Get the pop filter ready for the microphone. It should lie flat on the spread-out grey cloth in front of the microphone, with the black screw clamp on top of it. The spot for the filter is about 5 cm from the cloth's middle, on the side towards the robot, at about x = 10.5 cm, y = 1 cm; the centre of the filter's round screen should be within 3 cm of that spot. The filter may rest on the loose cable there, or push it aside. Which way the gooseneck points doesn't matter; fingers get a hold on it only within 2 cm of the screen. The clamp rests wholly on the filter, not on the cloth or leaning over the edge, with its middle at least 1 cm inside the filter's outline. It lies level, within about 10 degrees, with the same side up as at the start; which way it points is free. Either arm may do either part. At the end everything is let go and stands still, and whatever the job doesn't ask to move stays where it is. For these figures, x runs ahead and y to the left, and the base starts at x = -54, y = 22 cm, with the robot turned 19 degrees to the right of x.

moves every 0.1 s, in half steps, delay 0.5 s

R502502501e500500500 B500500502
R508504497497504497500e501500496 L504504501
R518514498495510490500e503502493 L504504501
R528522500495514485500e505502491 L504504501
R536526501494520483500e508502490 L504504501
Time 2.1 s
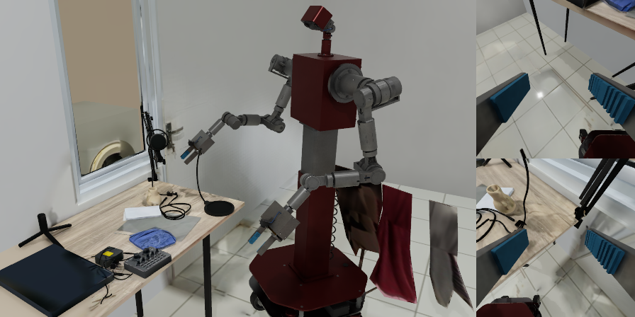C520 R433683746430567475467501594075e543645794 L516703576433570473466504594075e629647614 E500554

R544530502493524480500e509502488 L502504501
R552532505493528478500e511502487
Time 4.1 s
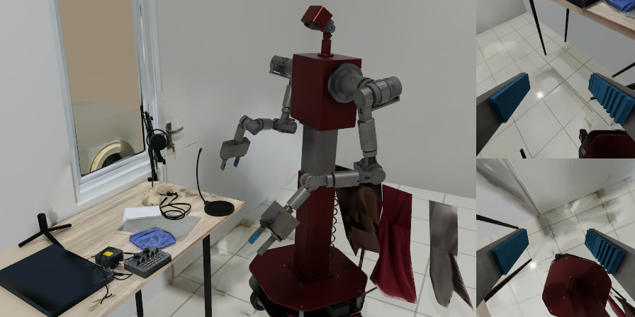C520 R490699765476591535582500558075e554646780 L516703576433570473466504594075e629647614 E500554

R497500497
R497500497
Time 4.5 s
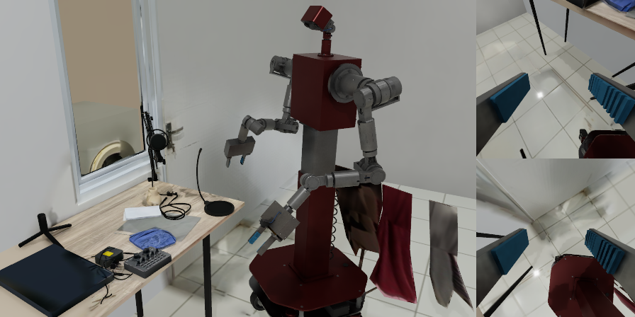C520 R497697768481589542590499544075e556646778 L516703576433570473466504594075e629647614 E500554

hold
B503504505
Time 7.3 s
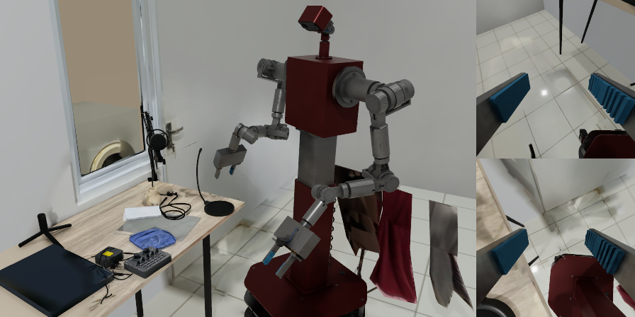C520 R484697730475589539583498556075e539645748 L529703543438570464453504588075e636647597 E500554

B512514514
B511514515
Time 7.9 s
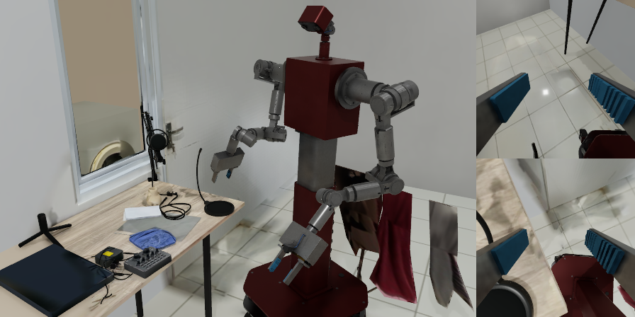C520 R480697718474589538580498559075e535645739 L534703533440570461449504586075e638647591 E500554

B512515515
B512515515
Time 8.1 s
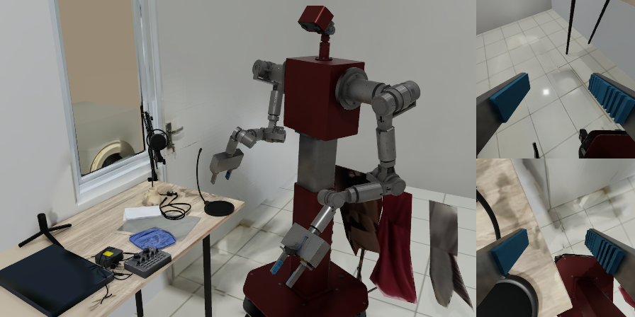C520 R479697714473589538580498561075e534645736 L536703530440570460448504585075e639647590 E500554

B512514514
B512514514
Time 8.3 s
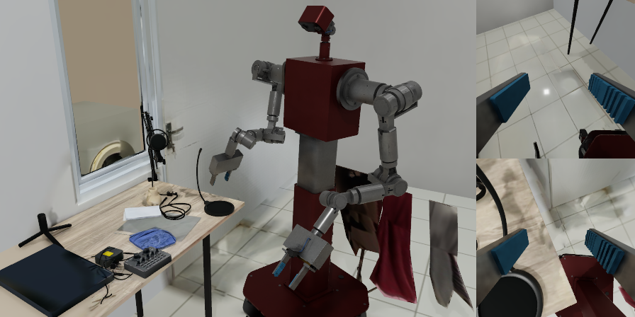C520 R479697710473589537579498562075e533645732 L537703527441570459447504585075e640647588 E500554

B512514514
B511514514
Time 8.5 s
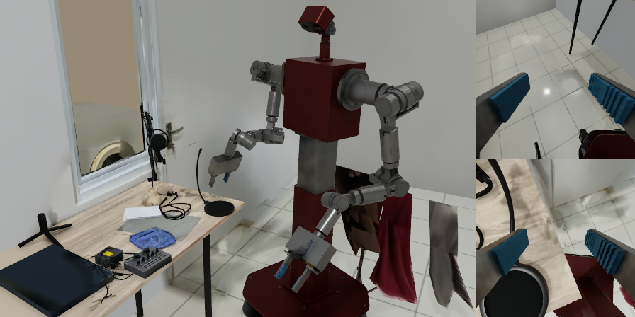C520 R478697705472589537578498563075e532645728 L540703523441570458445504584075e641647586 E500554

B511514514
B511514514
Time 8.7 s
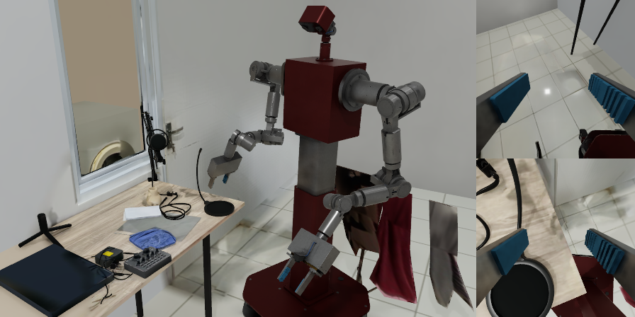C520 R477697702472589537577498564075e531645726 L541703520442570458444504583075e642647585 E500554

B512514514
B512514514
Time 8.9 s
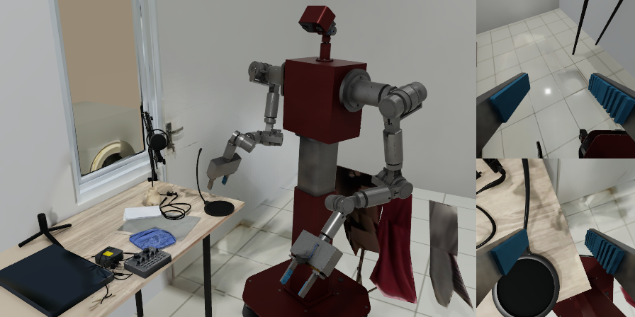C520 R476697697471589536576498565075e529645722 L543703516443570457443504582075e643647583 E500554

B512515514
B512515515
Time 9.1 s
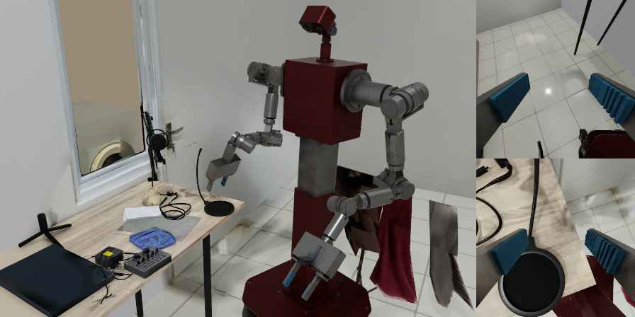C520 R476697694471589536575498566075e529645719 L545703514443570456442504581075e643647581 E500554

B512515515
B509511510
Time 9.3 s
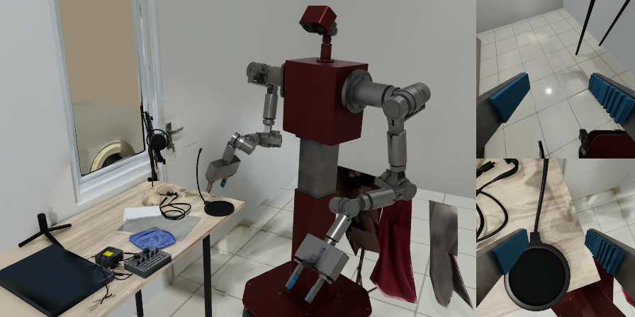C520 R475697690470589535574498567075e528645716 L547703511444570455441504581075e644647580 E500554

B506506506
hold
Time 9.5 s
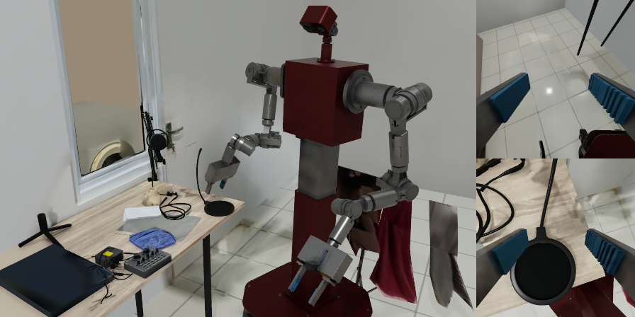C520 R474697686470589535573498568075e527645713 L549703508444570454440504580075e645647578 E500554

hold
hold
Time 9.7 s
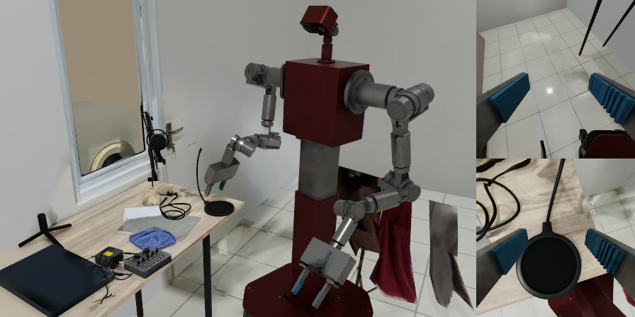C520 R474697682469589535572498569075e526645709 L551703505445570454439504579075e646647577 E500554

hold
R494508508500498500467
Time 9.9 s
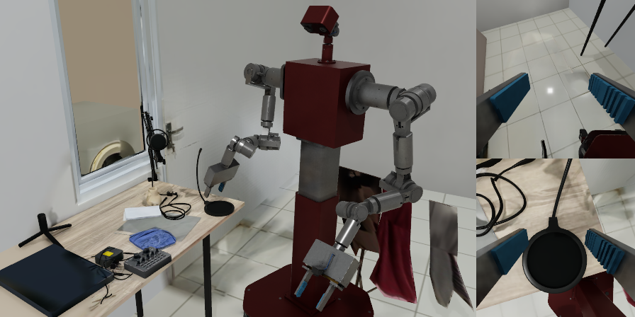C520 R474697678469589534571498570075e525645707 L553703502446570453438504578075e647647575 E500554

R487516513498498499467
R483516514497498500487
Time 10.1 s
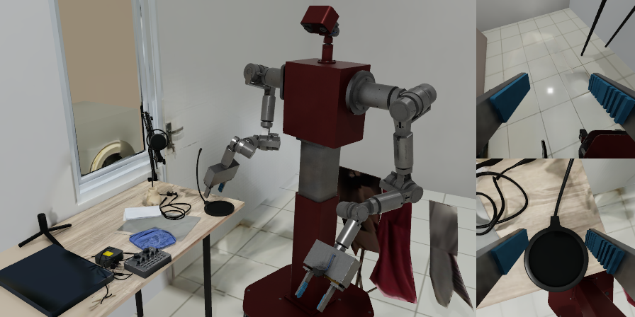C520 R474697678469589534571498570075e525645706 L553703502446570453438504578075e647647575 E500554

R484518516
R487516513e479502522
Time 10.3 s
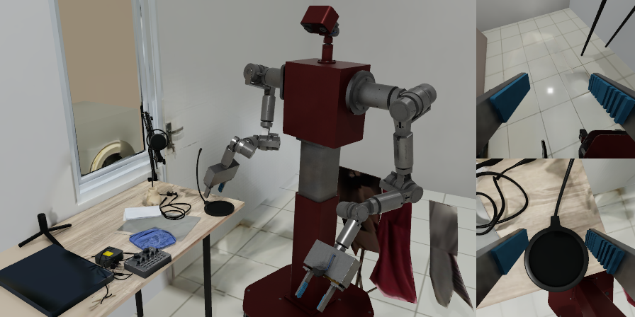C520 R473697677469589534571498570075e525645706 L553703502446570453437504578075e647647575 E500554

R486514514500498500500e476500522
R484516516
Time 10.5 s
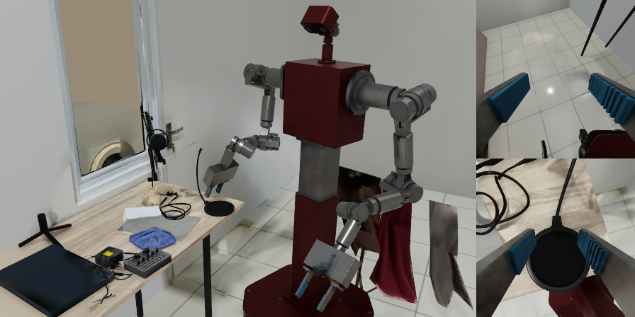C520 R472698677468589533571499571050e525646707 L553703502446570453437504578075e647647575 E500554

R484518516
R484518516500498500500
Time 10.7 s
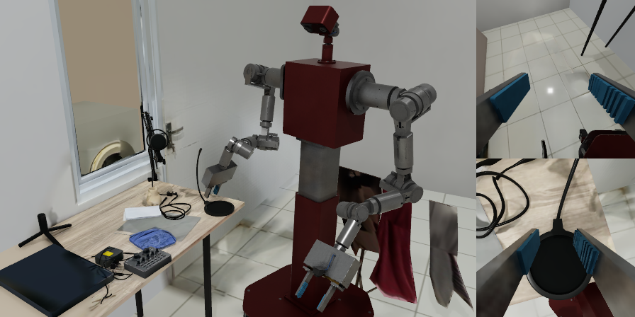C520 R471699679468589532570500571044e524646709 L553703502446570453437504578075e647647575 E500554

R486516514
R491520508
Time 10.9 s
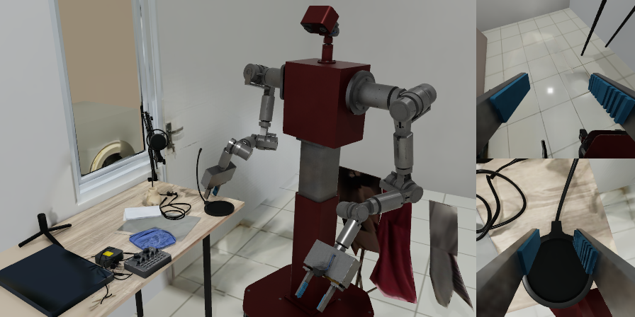C520 R470701681468589532570500571043e522646711 L553703502446570453437504578075e647647575 E500554

R495524503
R496528505
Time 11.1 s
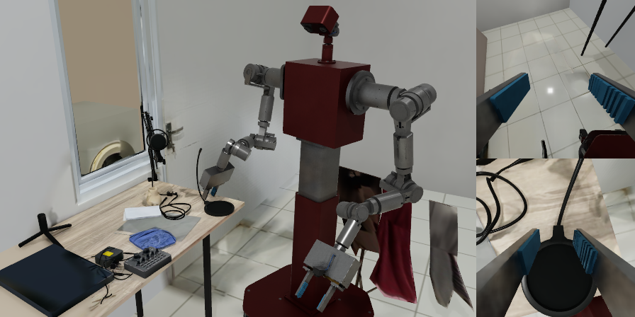C520 R468703682467589531570500572043e521646713 L553703502446570453437504578075e647647575 E500554

R497522503
R499514502
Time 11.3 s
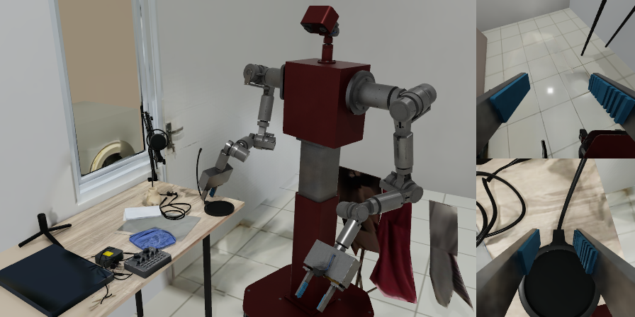C520 R466704683467589531569500572043e520646715 L553703502446570453437504578075e647647575 E500554

R500512500
R500508500500498500460
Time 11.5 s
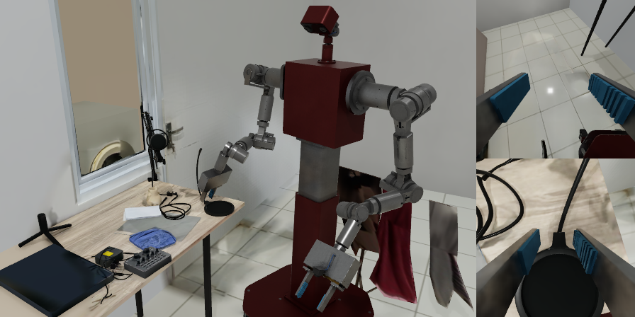C520 R465707684467589531569500573043e520646716 L553703502446570453437504578075e647647575 E500554

R500502500500498500460
R499500502500500500482
